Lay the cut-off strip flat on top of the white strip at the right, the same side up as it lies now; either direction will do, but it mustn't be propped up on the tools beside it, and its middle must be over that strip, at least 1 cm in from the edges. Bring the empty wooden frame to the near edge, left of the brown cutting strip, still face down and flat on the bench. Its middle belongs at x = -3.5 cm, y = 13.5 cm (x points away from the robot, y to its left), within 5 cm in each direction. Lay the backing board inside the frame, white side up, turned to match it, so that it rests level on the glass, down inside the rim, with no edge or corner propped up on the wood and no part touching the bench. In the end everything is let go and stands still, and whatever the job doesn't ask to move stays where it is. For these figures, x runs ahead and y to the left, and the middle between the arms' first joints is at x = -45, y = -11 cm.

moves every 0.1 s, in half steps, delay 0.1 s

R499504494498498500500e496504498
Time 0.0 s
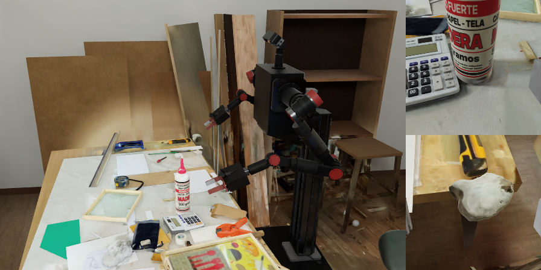C519 R501683802423563494488495599070e621662828 L503681595408537487487502599070e641669612

R491518473492496497500e487512488 L500496500
R484532442487490494500e472526479 L500496500
R478540411481484492500e461534467
R474542376475478491500e448542458
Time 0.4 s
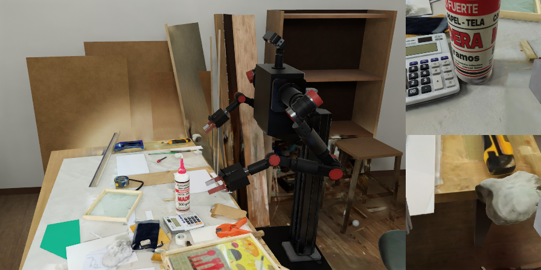C519 R498689790426565482480504598070e615666824 L503681595408537487487502599070e641669612

R472540342471470493500e437544451
R475530312469462492500e424544443
R482514285468456494500e411542436
R493496264470448497500e399534432
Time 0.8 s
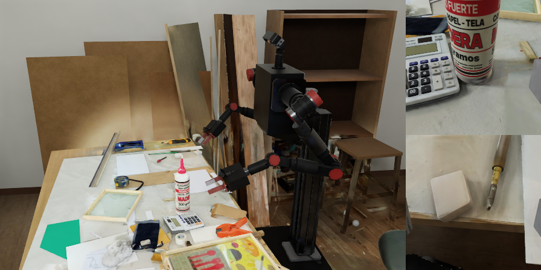C519 R495696756438563453457523587070e603674814 L503681595408537487487502599070e641669612

R510480254474442499500e390526427
R530466254477438503500e386514425
R551460266483436508500e384502424
R567462284489436511500e382488426
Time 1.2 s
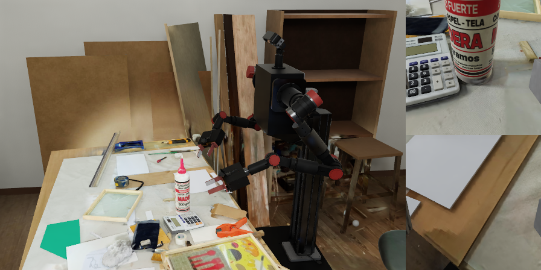C519 R502692696472550418420535548070e576678797 L503681595408537487487502599070e641669612

R576470311496436514500e382476426
R578482342504438517500e386464427
R575496374508444519500e395454432
R561510404512450521500e406448439
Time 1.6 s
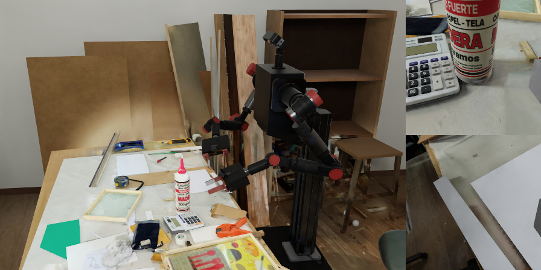C519 R519689661507550414403524506070e553671782 L503681595408537487487502599070e641669612

R542522430516458522500e418442442
R522528452518466522500e429442450
R503530472518472522500e440444457
R490528485516478520500e454448463
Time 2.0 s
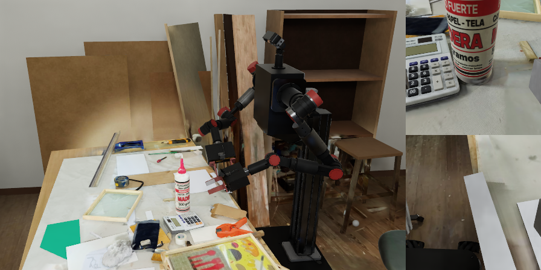C519 R525695651520562424402509482070e538661772 L503681595408537487487502599070e641669612

R483522490514484516500e465456470
R485514494511490511500e474468479
R488506499505496507500e487482490
R494502499e494494497
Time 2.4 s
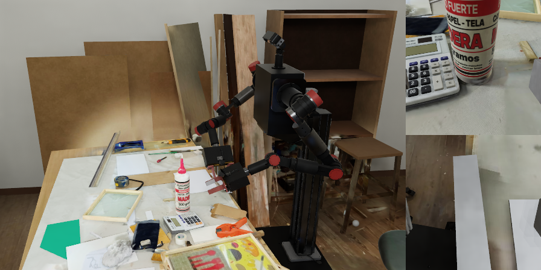C519 R522699649520571432404500471070e531653766 L503681595408537487487502599070e641669612

hold
hold
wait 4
R498502500500500502491
R500504500500498502491
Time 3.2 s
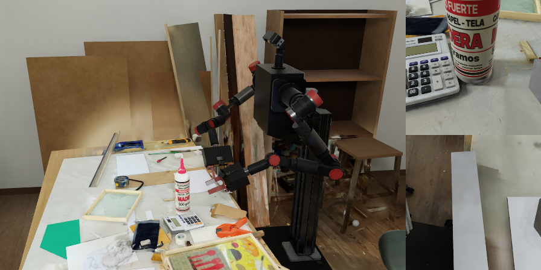C519 R522699649520571432404499471066e531653766 L503681595408537487487502599070e641669612

R502506500500498502495
R500506500e525516493
R500504500e527518491
R504506500498498502491
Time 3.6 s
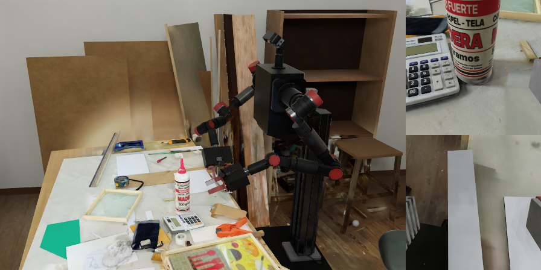C519 R522700649519571432404498471061e533654765 L503681595408537487487502599070e641669612

R500506500498498504491
R500506500
R500506500
R502504500500498502500
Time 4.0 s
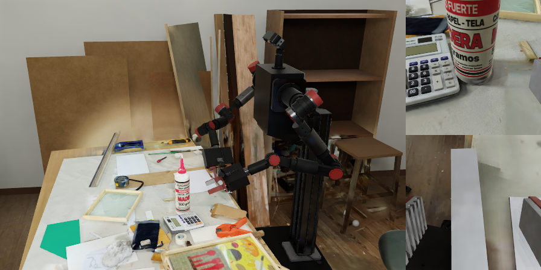C519 R523701649519571432405497470053e535655765 L503681595408537487487502599070e641669612

R502504500500498504490e513506495
R500506500500498502490e515508496
R500506500500498502500
R500504500
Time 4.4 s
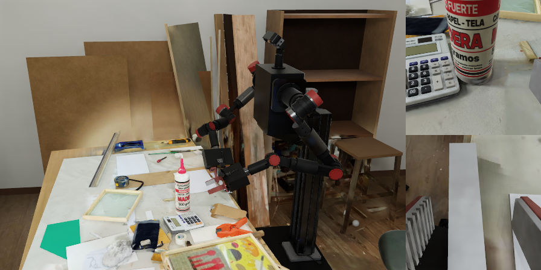C519 R522702649519571432405495469044e537656764 L503681595408537487487502599070e641669612

R500504500
R500506500498500502494
R500506500498498502494
R502506500
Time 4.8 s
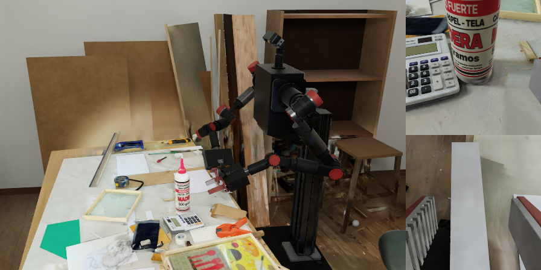C519 R523703649519570432405494468040e537657765 L503681595408537487487502599070e641669612

R500506500
R500506500500500502500
R500506500
R500506500
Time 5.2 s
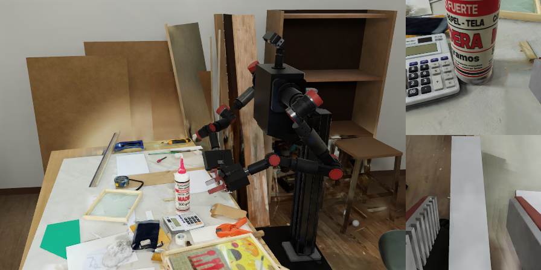C519 R523704649519570431406494468039e538657765 L503681595408537487487502599070e641669612

R500506500
R500506500
R500506500
R500504500
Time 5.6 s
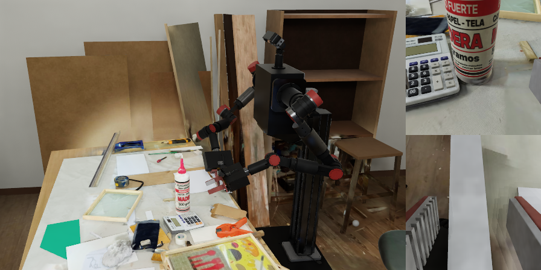C519 R523706649518571432406493468038e538657765 L503681595408537487487502599070e641669612

R500504500
R500506500
R500506500
R500504500
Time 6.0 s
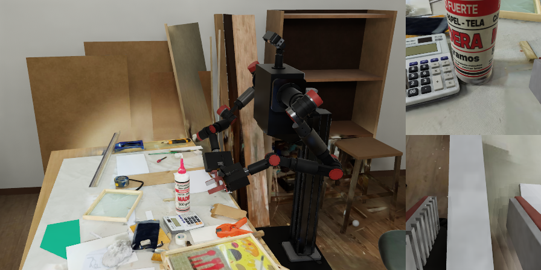C519 R523707649518571432406493468038e538658765 L503681595408537487487502599070e641669612

R500504500
R500504500
R498504500
R500500500
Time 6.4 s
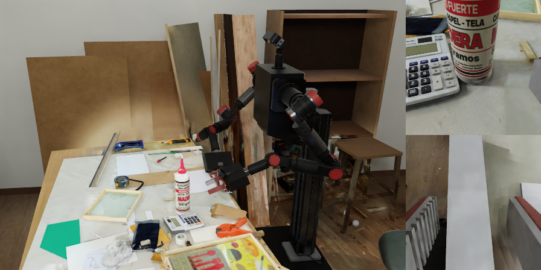C519 R523707649519570431406493468038e538658765 L503681595408537487487502599070e641669612

R500500500
hold
R500500502
R500498502
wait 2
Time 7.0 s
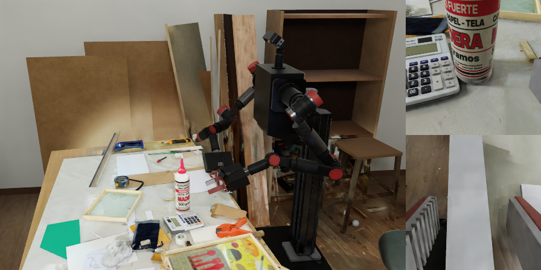C519 R523707649518570431406493468038e538658765 L503681595408537487487502599070e641669612

hold
R500500500500500500495
R500500500500500500495
R500500500500500500491
R500500500500500500491
R500500500500500500491
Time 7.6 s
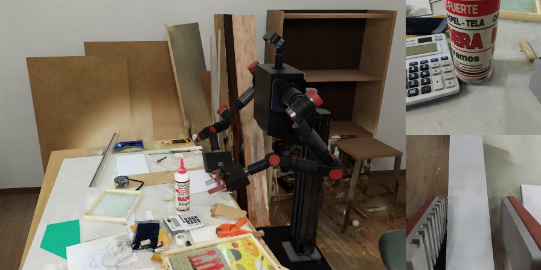C519 R523707649518570431406493468027e538658765 L503681595408537487487502599070e641669612

R500500500500500500491
R500500500500500500491
R500500500500500500491
R500500500500500500495
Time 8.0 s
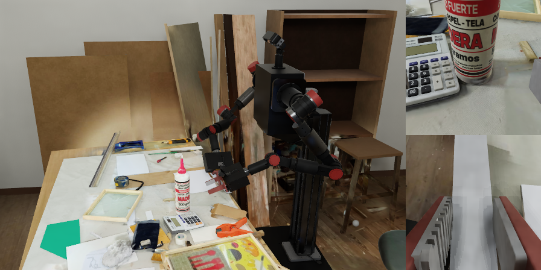C519 R523707649518570431406493468022e538658765 L503681595408537487487502599070e641669612

R500500500500500500495
R498472502500500500495
R498446504500502500506
R485432528500514500500
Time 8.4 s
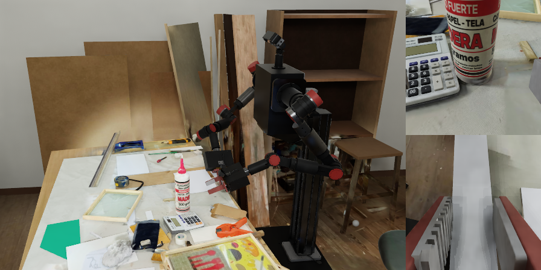C519 R523701649518570431405494468022e537658767 L503681595408537487487502599070e641669612

R472426551500524500500
R463428562500526500500
R465430564498528500500
R464430566498530500500
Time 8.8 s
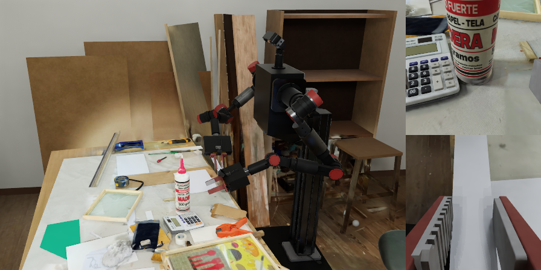C519 R516685661505570428401495488022e533659776 L503681595408537487487502599070e641669612

R464430566500528500500
R463430564500528500500
R463428564500530500500
R467430563500528500500
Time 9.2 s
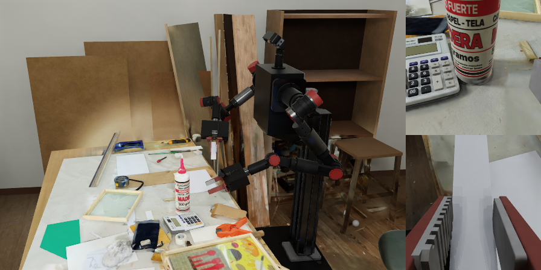C519 R509669676489570429401496511022e529659784 L503681595408537487487502599070e641669612

R467432561500526502500
R475448545500520502500
R482464532500514500500e499496492
R492482517500508500500e505502491
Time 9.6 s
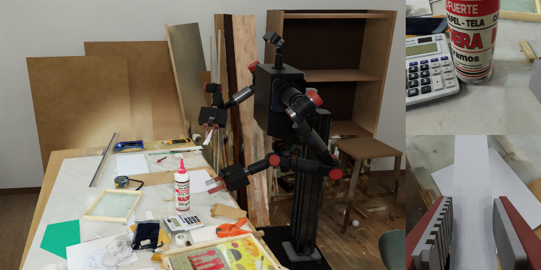C519 R503658686477570432404495527022e526657785 L503681595408537487487502599070e641669612

R498496502
hold
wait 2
R485506508498506498500e505508507
R446524534493526493500e525528527
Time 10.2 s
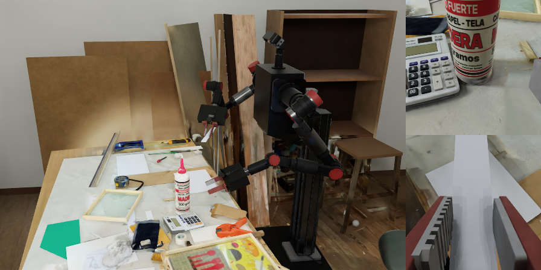C519 R502657687476569432404496529022e529659787 L503681595408537487487502599070e641669612

R399552577487550486500e550550552
R369584628488568485500e574562573
R361614679493578487500e593562585
R380630724501580492500e606554591
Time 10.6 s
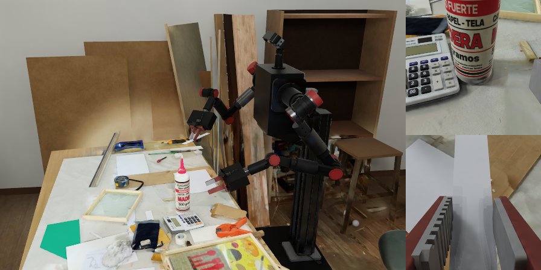C519 R475674713452567444430509570022e542668799 L503681595408537487487502599070e641669612

R413630748510576497500e610540591
R447612740516564500500e600524580
R475582698516548502500e580512561
R494546624510528501500e550504538
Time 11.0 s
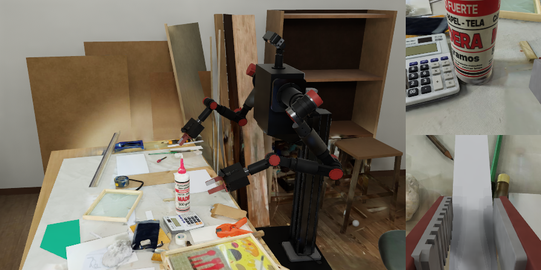C519 R461697763432571479472501596022e561675814 L503681595408537487487502599070e641669612

R501516546504508500500e519500514
R501502506
hold
hold
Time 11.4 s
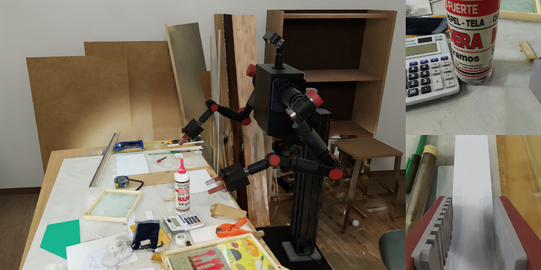C519 R462699769431571483475499597022e566676818 L503681595408537487487502599070e641669612

hold
R500502498
R500504498
R500506498
R500506498
R500506498
R500506498
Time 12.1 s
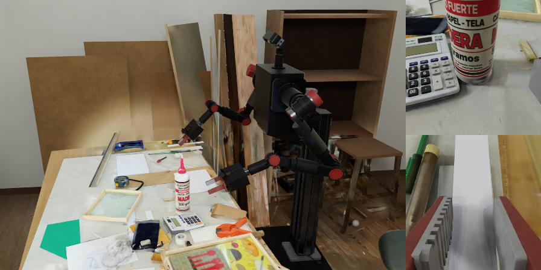C519 R462700768431571483475500597022e566676818 L503681595408537487487502599070e641669612

R500506498
R500506498
R502506498
R502506498
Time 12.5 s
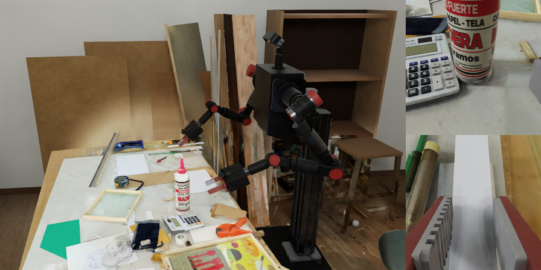C519 R462701768431571483475499597022e567676818 L503681595408537487487502599070e641669612

R500506498
R500506498
R500506498
R500506500
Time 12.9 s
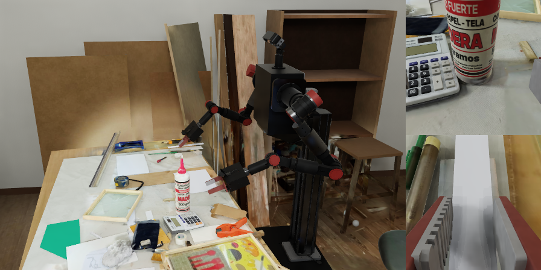C519 R462702768431571483475499597022e567676818 L503681595408537487487502599070e641669612

R500506498
R500506498
R500506500
R502506500
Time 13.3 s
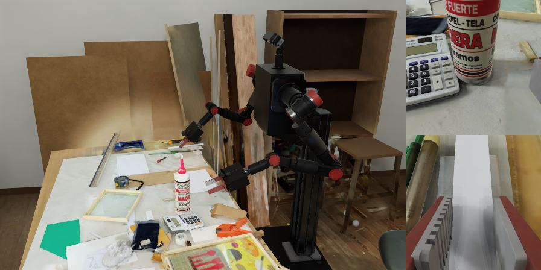C519 R462703767431571483475499597022e568676818 L503681595408537487487502599070e641669612

R502506498
R500506500
R500506500
R500508500
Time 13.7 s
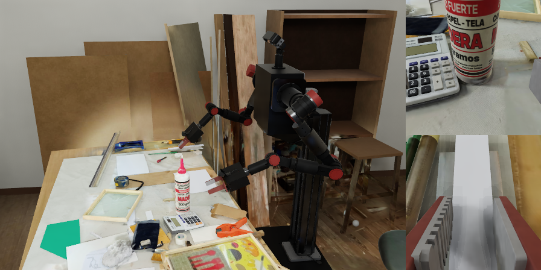C519 R462704767431571483475499597022e568676818 L503681595408537487487502599070e641669612

R500508500
R500506500
hold
hold
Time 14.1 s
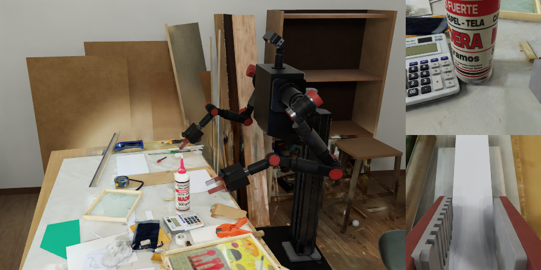C519 R462705767431571483475499597022e568676818 L503681595408537487487502599070e641669612

hold
hold
R500500500500502500514
R500500498500502500511
hold
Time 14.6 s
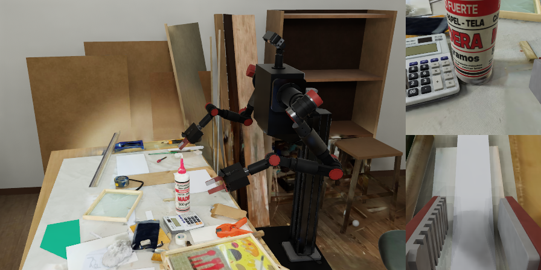C519 R462705767431570483476499597034e568676818 L503681595408537487487502599070e641669612

hold
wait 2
R502472500
R506444501502498502500
R522444502509488513500
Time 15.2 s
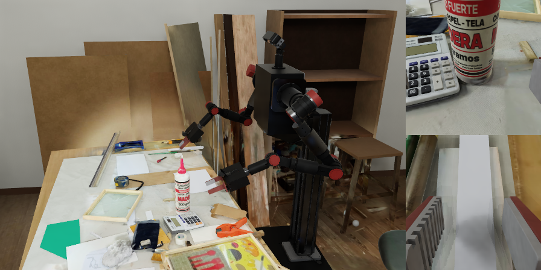C519 R463700767431570483475499597033e570676819 L503681595408537487487502599070e641669612

R540456505514482522500
R547464507515480524500
R548464505515478526500
R550466506515480524500
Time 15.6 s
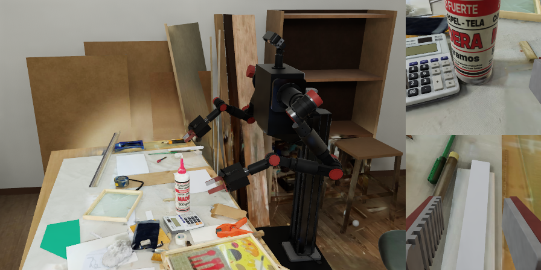C519 R470691768423560479464486592033e576674827 L503681595408537487487502599070e641669612

R549466508515480524500
R547464507515480526500
R547466507517480524500
R550466506517478524505
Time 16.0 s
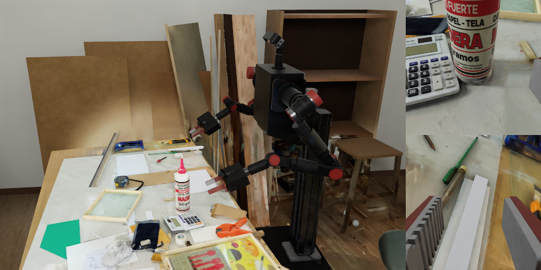C519 R482682769416546472454465582033e589667842 L503681595408537487487502599070e641669612

R550464506515478526505
R548466505515480524500
R548466505517480524500
R548466505515480524500
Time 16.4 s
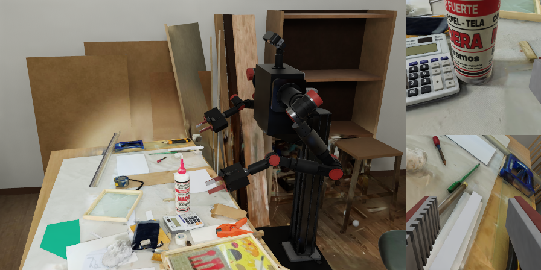C519 R493674770413533463450446568038e599656855 L503681595408537487487502599070e641669612

R548468505515480524500
R536476504512486517500
R526484503509490511500
R512490501503494506500
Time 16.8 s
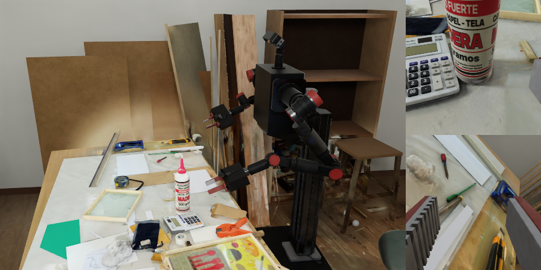C519 R501668770414525455451434557038e606646862 L503681595408537487487502599070e641669612

hold
hold
hold
L495506506502500498500e494504499
L483520522507502495500e476512501
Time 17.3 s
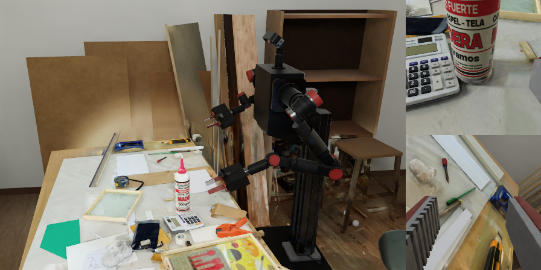C519 R501668770414524454451434557038e607644862 L502681595408537487487502599070e639670612

L467538547511506489500e453524503
L453550573516510484500e431532504
L445554598516514480500e413534506
L440550618515518476500e396534508
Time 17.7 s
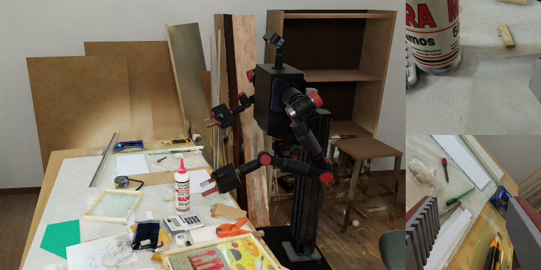C519 R501668770414524455451433557038e607644862 L494692610413549498494493600070e626675613

L441540632511524473500e382528509
L448528637505528472500e376518508
L461516634499528474500e376508508
L472504622493530477500e382498509
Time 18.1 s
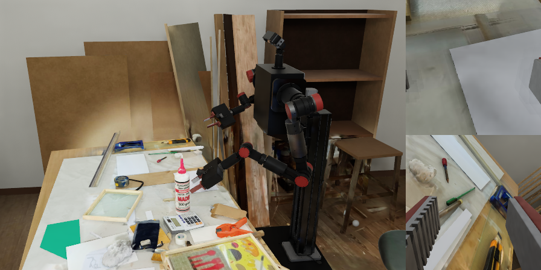C519 R501668770414524455451434557038e607644862 L484700636425565514508488599070e605679615

L482498603486528478500e390490508
L489494579484524482500e401484507
L494490556483520486500e421482507
L498490536487516490500e441484505
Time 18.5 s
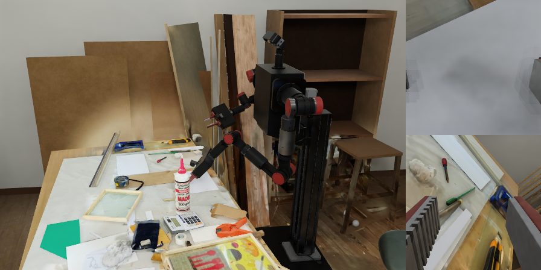C519 R501668770414524455451434557038e607644862 L481700656440578520526494596070e583677616

L498492518493510495500e466490502
L499496506e486496500
hold
hold
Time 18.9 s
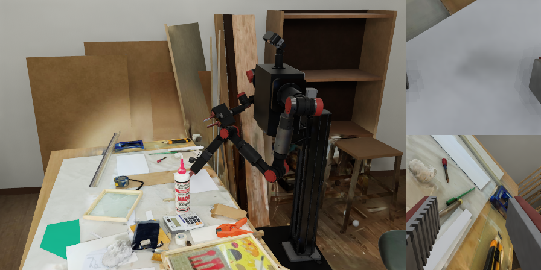C519 R501668770414524455451434557038e607644862 L481699660445581520532498595070e576675617

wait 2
L500504500
L500508500
L500508500
L500504500
L500506500
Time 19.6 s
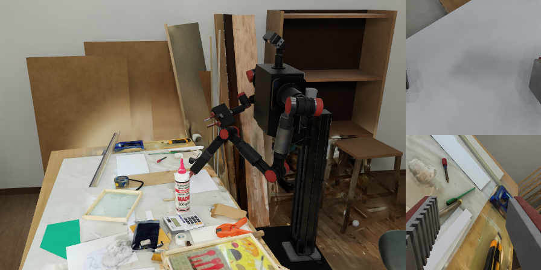C519 R501668770414524455451434557038e607644862 L481700660445581520532498595070e576675617

L500508500498498500500
L500508500
L500504500
L502506500
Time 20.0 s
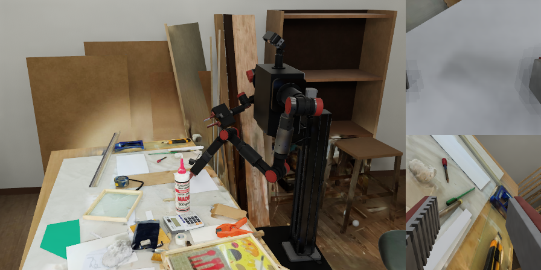C519 R501668770414524455451434557038e607644862 L481702660445581519531499595070e577676617

L500508500
L500510498
L500506500
L500506500
